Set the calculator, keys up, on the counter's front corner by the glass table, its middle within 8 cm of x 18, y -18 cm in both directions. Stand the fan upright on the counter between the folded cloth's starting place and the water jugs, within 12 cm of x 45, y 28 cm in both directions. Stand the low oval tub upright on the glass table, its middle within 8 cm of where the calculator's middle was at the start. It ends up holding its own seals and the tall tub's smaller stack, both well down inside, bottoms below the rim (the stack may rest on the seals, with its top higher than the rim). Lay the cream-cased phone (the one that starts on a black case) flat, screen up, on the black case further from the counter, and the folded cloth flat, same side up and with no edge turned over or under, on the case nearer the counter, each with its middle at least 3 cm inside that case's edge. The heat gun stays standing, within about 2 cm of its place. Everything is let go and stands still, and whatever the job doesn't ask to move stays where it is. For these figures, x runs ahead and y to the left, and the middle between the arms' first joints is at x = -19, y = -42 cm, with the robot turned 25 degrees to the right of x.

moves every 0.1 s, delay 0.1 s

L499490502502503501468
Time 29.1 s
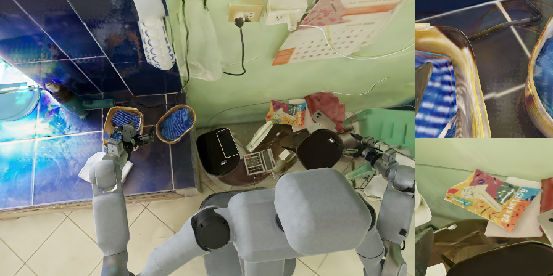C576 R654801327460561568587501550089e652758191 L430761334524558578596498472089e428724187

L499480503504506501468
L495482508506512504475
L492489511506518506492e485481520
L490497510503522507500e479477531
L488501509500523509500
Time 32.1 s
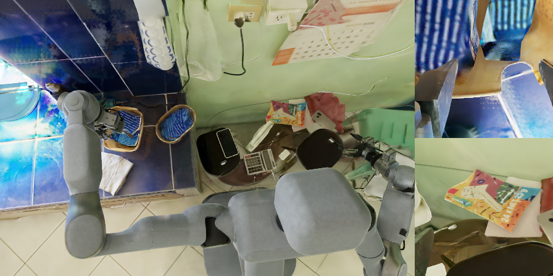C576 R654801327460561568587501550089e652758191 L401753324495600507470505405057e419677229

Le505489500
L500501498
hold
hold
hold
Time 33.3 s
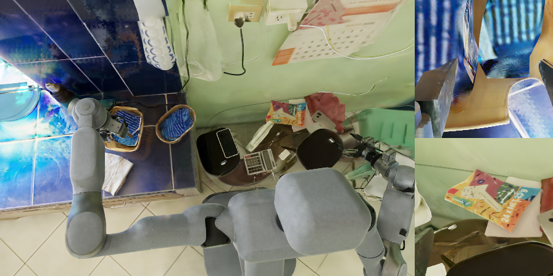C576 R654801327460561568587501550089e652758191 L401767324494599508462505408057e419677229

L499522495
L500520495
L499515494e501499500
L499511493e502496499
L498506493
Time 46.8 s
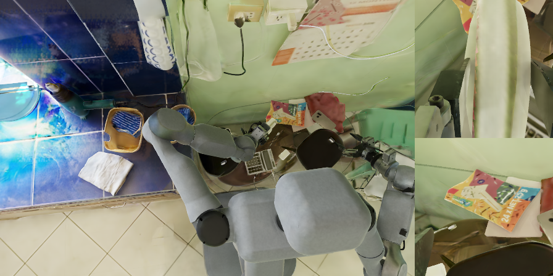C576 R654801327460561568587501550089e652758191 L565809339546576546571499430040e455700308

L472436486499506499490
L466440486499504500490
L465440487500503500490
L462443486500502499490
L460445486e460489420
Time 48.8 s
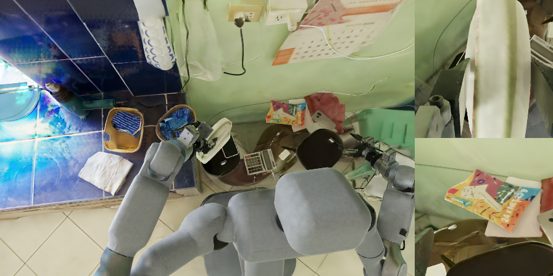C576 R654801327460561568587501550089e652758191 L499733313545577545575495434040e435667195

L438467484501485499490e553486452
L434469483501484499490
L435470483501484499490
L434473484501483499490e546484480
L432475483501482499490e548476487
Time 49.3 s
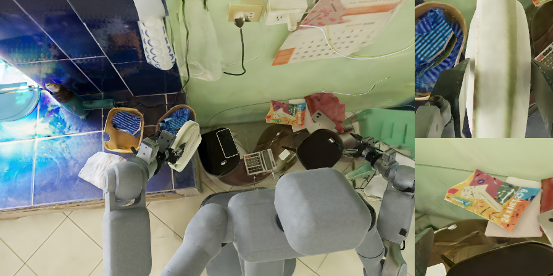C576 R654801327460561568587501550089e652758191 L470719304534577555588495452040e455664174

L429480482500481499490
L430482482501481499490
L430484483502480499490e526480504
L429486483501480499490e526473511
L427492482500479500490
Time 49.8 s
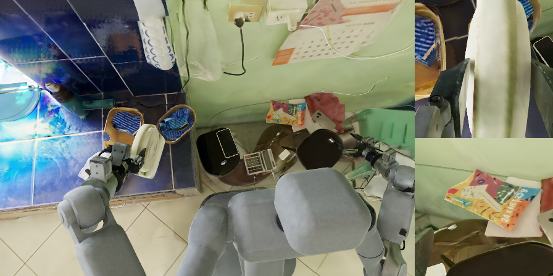C576 R654801327460561568587501550089e652758191 L437710295516576563598496481040e471655171

L427493484501479500490
L427495485501479500490e504479520
L427498486501480500490e502473527
L425503485500479500490
L425505486500479500490
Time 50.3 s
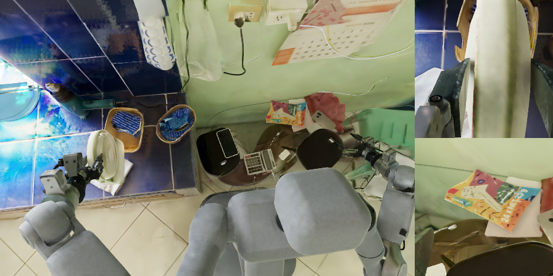C576 R654801327460561568587501550089e652758191 L402709289493575565599497514040e474646180

L428508489500479500490e485484530
L428509490500480501490e485481536
L427514490499480501490
L427516492500480501490
L430519495500481501490e471495539
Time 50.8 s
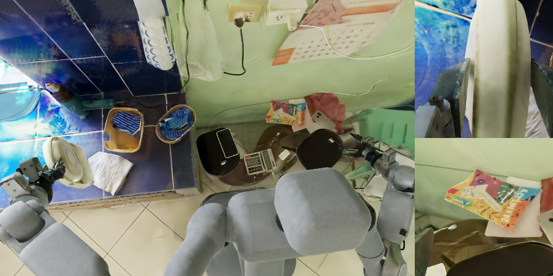C576 R654801327460561568587501550089e652758191 L367715286471575559588498547040e464641193

L431521496500482501490e470495545
L435526496498484501490
L439528497498485501490
L454525501499489501490
L467523502500493501490e480508523
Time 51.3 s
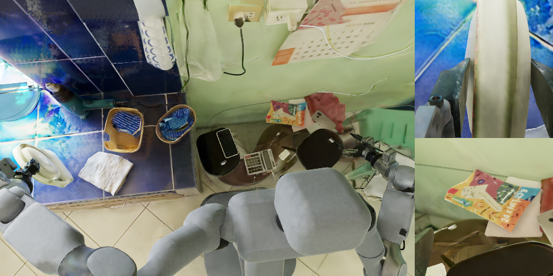C576 R654801327460561568587501550089e652758191 L338729286456575548573499569040e448644209

L482521500501496501490e489503518
L491523496
L497518494
L499512497
L497504497
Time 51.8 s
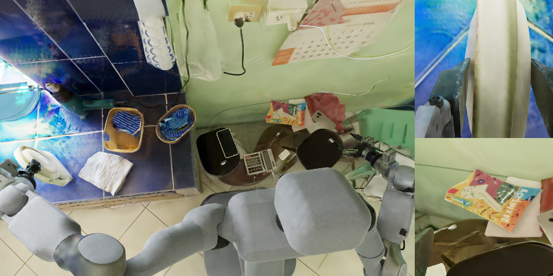C576 R654801327460561568587501550089e652758191 L332740288453575547570499572040e442647215

L497501497
L497500496500499501536
L497499496499499501536e502497505
L498500496499499500533e502497505
L499503495499499499515
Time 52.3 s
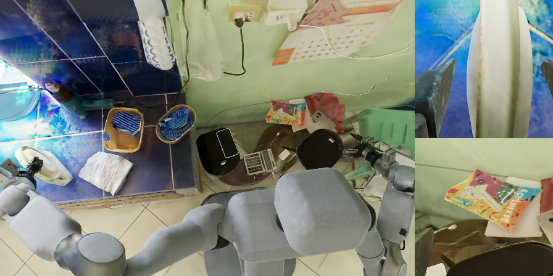C576 R654801327460561568587501550089e652758191 L331740288452574547570500572066e442647215

L499502496
L499501496
L499501498
hold
hold
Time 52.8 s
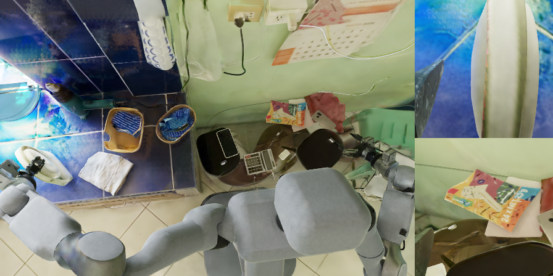C576 R654801327460561568587501550089e651758190 L331740287452575546569500572075e442646216

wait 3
R488505500499501500500 L505493495
R476510499498502500500 L509486490
R454516498497505505500 L514479487
R441519498496508510500 L517478485
R431522500495510515500e468511489 L520471484
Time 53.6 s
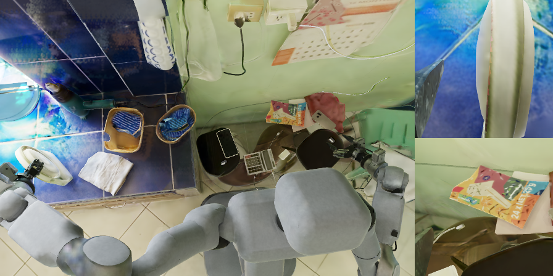C576 R643806327463563568590506544089e645761188 L335734283452575546569500572075e447643214

R430522503494511517500e470511492 L520465483
R430525503493509516500 L513460489e527482502
R432523507493508514500 L506459495e521484511
R434522511493506511500e504509510 L500466498
R434521512493503510500e527503517 L498471499
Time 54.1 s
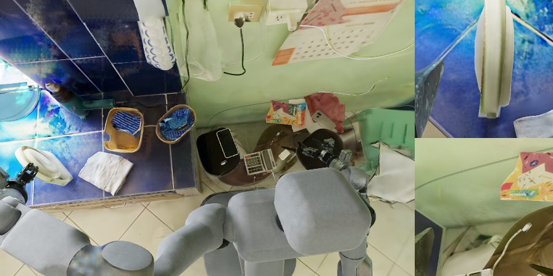C576 R613818330461561569592532523089e631768188 L341716277453575546569499572075e459635213

R433525506492499505500 L499485501
R434526506491499503500 L499493502e505493516
R432524506492497501500e528518544 Le505493519
R433524505493495498500e525521552 L499501498
R435524502493494495500 L499501498
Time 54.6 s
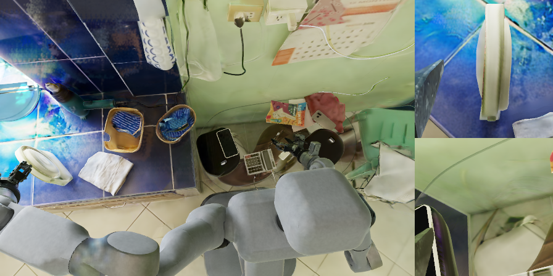C576 R583831334459568560590540515089e643774202 L341710278452575546569499572075e461632218

R435522500493493493500
R435520498494492491500e502525568 Le503496514
R436520496495491489500 Le504495517
R436520492496490486500 L500501498
R434520489496490484500e468522575
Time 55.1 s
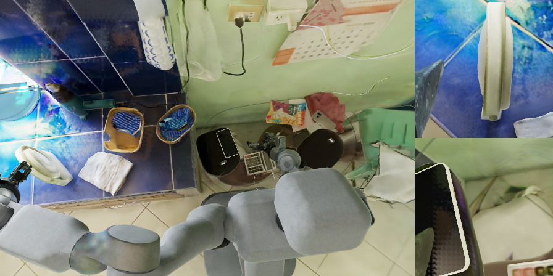C576 R555843333467582548594527520089e643786231 L341711277452575546569500572075e462631222

R437518487497490483500e460517571
R442517487499490483500 Le503497514
R456515490500492487500 Le503496516
R468515493499494491500e471502532 L500502498
R486510499500497495500e489499523
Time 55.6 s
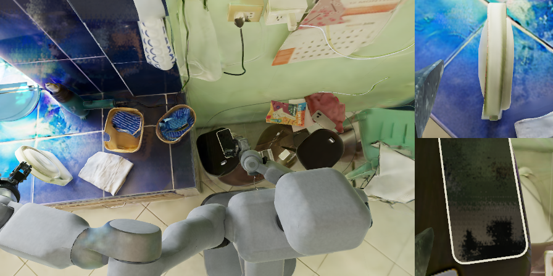C576 R530853327484590540595503532089e624793257 L341710277452575546569500572075e463631225

R495502503
R499500501
hold
hold
hold
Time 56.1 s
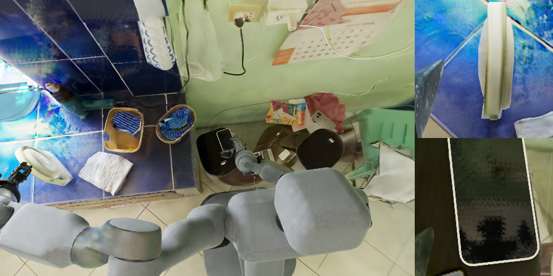C576 R528854327486591540594500534089e622793262 L341711277452575546569500572075e462631225

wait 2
R498510507
R496519514
R496528520e500493529
R495531523499499500500e499491535
R498526521
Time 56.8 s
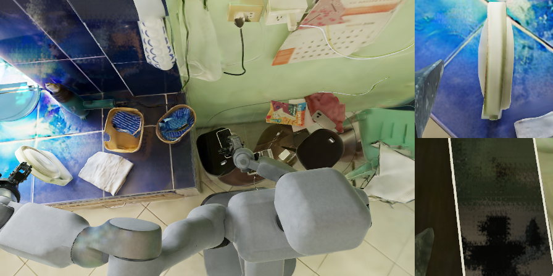C576 R525862332485591539594501534089e621792268 L341711277452575546569500572075e463630226

R501521516
R498515508e499493521
R498511506e501491524
R501506507
R502504504
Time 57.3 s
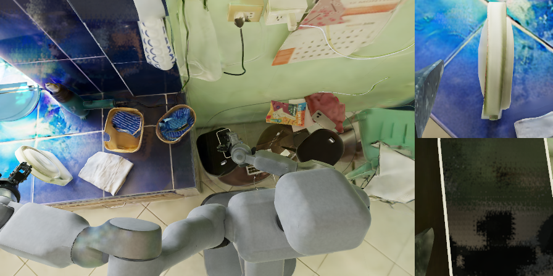C576 R524870338485591539594501535089e620789279 L341711277452575546569500572075e463630226

R501502500500500500481e502494512
R501501500500500500481e502495511
R502500502501500499485
R502501500500500499495
hold
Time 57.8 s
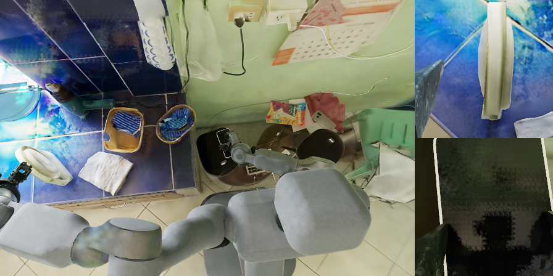C576 R524871339485591540594500535071e621787282 L341711277452575546569500572075e463630226

hold
hold
R500495499
R500490500
R499480501e506492515
R500475502e508489519
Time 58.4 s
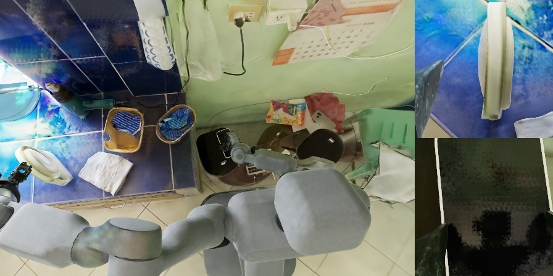C576 R524869338486591538594500534070e621787282 L341711277452575546569500572075e463630226

R499473505
R498477503
R498487502
R499494503e503495509
R500498502e502495508
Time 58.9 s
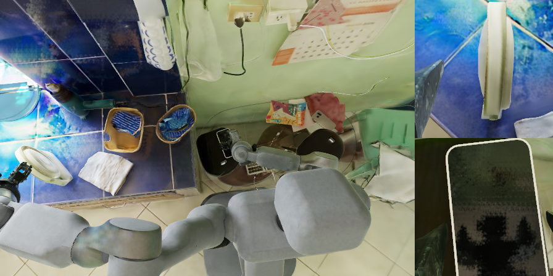C576 R524860338486591539594500534070e623784287 L341711277452575546569500572075e463630226

R501498503
hold
hold
hold
R500511500501500501518
R499523499501501501518
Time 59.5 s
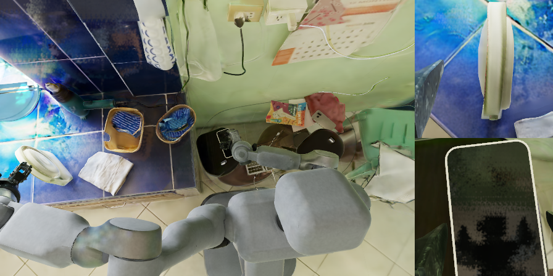C576 R524860339485591540594500535072e623783289 L341711277452575546569500572075e463630226

R503530496500501499514
R501527496499500499505e496499503
R500520498e497497506
R500514501
R499508500
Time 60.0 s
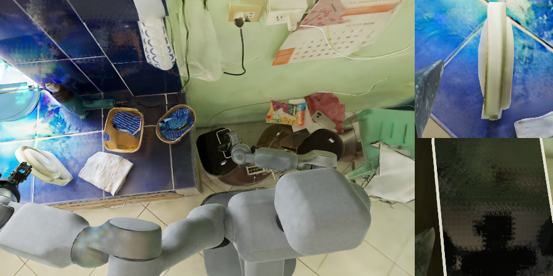C576 R524871338485591540594500534088e622783289 L341711277452575546569500572075e463630226

R499504499
R499502499500500500482
R499501499500500500482
R498501499500500500486
R499501499500500500488
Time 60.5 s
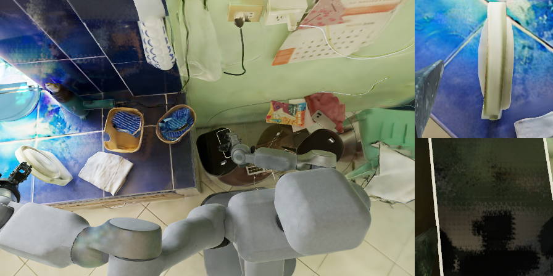C576 R524873338486591540594500534082e622783289 L341711277452575546569500572075e463630226

R499501499500500500488
R499501499500500500488
R500495499
R500490499e503495507
R499481500e505494509
R498473504
R497473504
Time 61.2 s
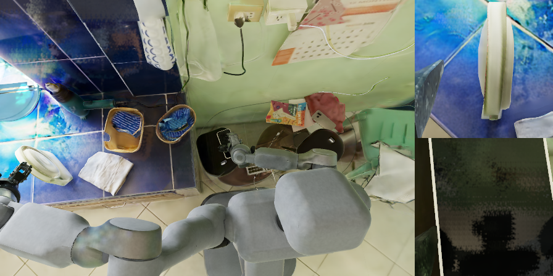C576 R525869337486591539594499534082e622782291 L341711277452575546569500572075e463630226

R497476504
R499485504
R499492504
R500496503
R500496503
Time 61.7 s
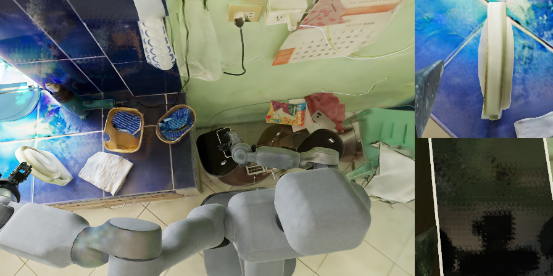C576 R524863337486591540594500534082e624781292 L341711277452575546569500572075e463630226

R499497503
R499498503
R500499502
hold
hold
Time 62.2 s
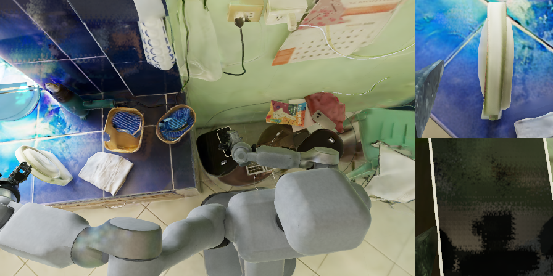C576 R524862338486591540594500534082e625781292 L341711277452575546569500572075e463630226

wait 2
R509494499
R517489499
R535491498
R548495496500501500490
R562500495
R566501495500502500490
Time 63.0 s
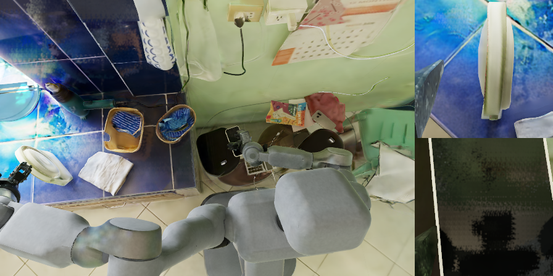C576 R539859337486591540594500534082e638776290 L341711277452575546569500572075e463630226

R569502495
R569502494
R569501495
R569501495500502500490
R570501495
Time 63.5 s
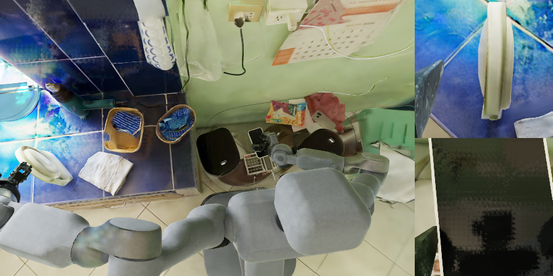C576 R571859335486590540595501532082e665762281 L341711277452575546569500572075e463630226

R570501494
R571500495e537459471
R571499495e532458471
R572499494
R572498494500502498490
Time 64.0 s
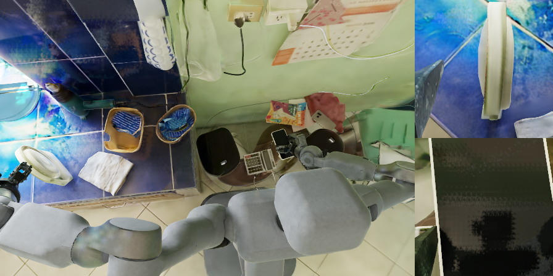C576 R604859333485590540595502531082e683741269 L341711277452575546569500572075e463630226

R573498495
R572498494
R574499493
R574499492
R571501492
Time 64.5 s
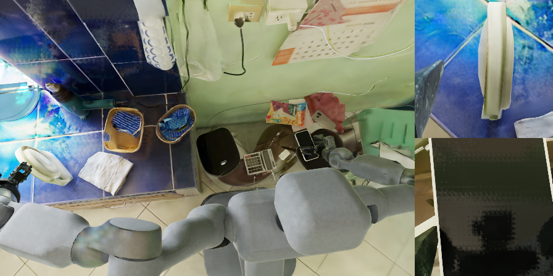C576 R636857331485590541595502530082e691720261 L341711277452575546569500572075e463630226

R568502492499502498490
R554511493
R542518495
R521524495
R509526496
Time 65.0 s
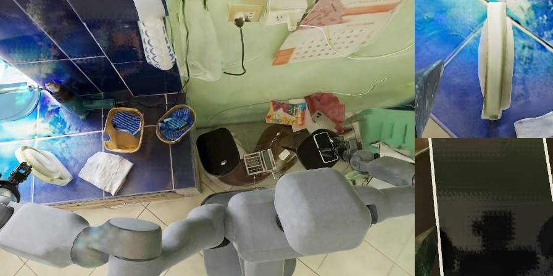C576 R661861329488590541596500529082e692712259 L341711277452575546569500572075e463630226

R500520497
R500514497
R502508498
R502505497
R501503498500500500514
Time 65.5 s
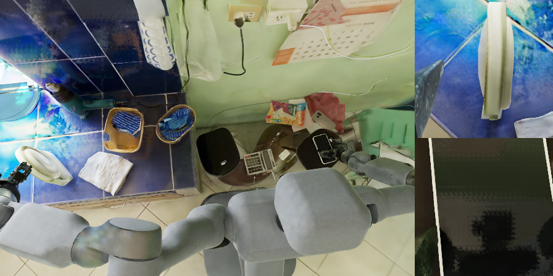C576 R662868328488591541596500528082e692718260 L341711277452575546569500572075e463630226

R501502498500500500506
R501502498500500500505
R501502497
R501502497
R500502497
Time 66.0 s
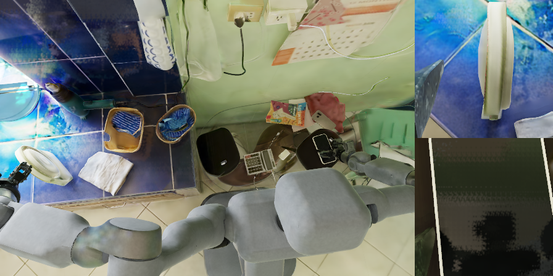C576 R662868329488590541596500528087e691718260 L341711277452575546569500572075e463630226

R500501498
hold
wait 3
R501490498
R502479497499500499500
R498469494500501501460
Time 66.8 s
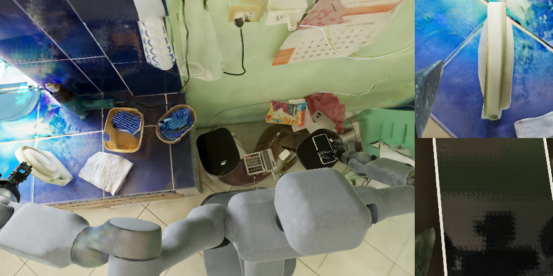C576 R662866327488591540596500529087e692716260 L341711277452575546569500572075e463630226

R492464494501503503460
R474473484501509511460
R458485476502513517479
R449497467501515520491
R449502465500515521500
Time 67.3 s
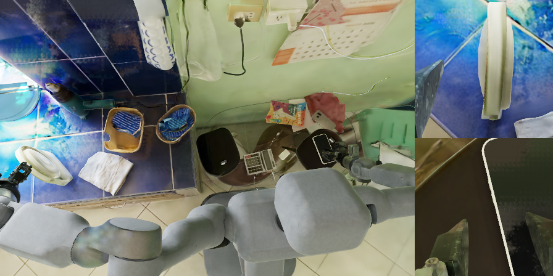C576 R651854322479586546598516514042e692707258 L341711277452575546569500572075e463630226

R449506467500515521500
R450509468499516521500
R451510469499516522500
R452511471500516521500
R456513472500516520500
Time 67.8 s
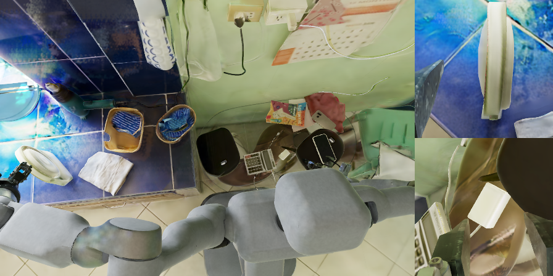C576 R627856309463574557585552488040e692718258 L341711277452575546569500572075e463630226

R456514472499516521500e493549479
R459516474499517521500e490551470
R464516476500519520500
R464517477500518520500
R465518479500518520500
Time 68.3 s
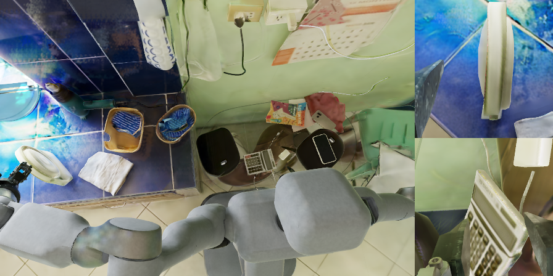C576 R606862298458558570553578468040e686741248 L341711277452575546569500572075e463630226

R470519484500516517500e473545453
R474519487500515515500e470539452
R484518495500512511500
R488519499500508507500
R496511504501504503500
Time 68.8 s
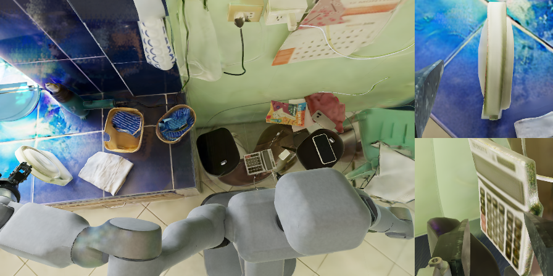C576 R592870291462547580522589459040e675760230 L341711277452575546569500572075e463630226

R499504503
R501500504
R501499503
R501499503
R501499503
R500500503
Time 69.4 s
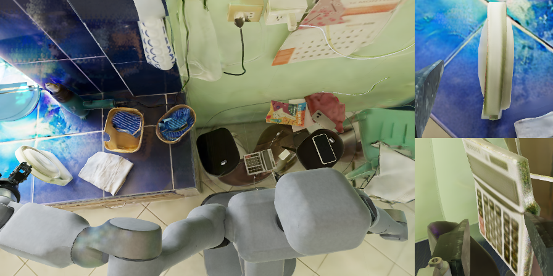C576 R592872292463545581519589459040e672763229 L341711277452575546569500572075e463630226

hold
hold
hold
hold
R498508505
R495515511500501500500
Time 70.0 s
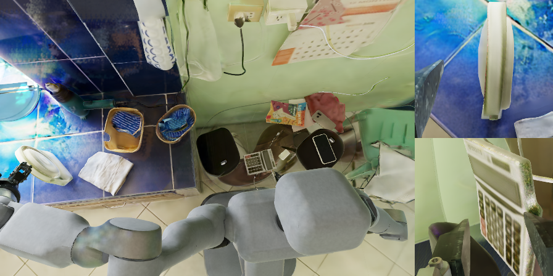C576 R592872292463545581519589459040e671764229 L341711277452575546569500572075e463630226

R493520517
R492523520500502500500
R494519520e484516497
R494515518e486512496
R495512516
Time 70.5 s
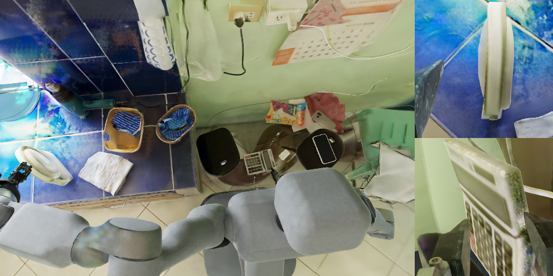C576 R588881300464545582518589458040e665771230 L341711277452575546569500572075e463630226

R494511515
R494507514
R496505511
R497503506
R498502503
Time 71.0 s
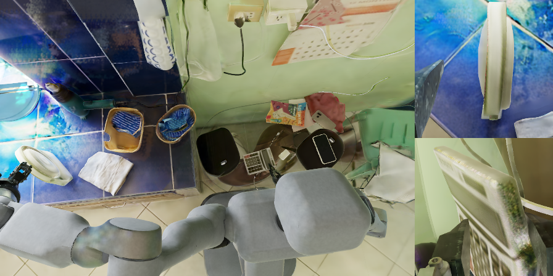C576 R586885306465545582518589458040e661775231 L341711277452575546569500572075e463630226

R499501501500500500460
R499500500500500500460
R499500500500500500469
R500501499499499500475
R500501499499499500475
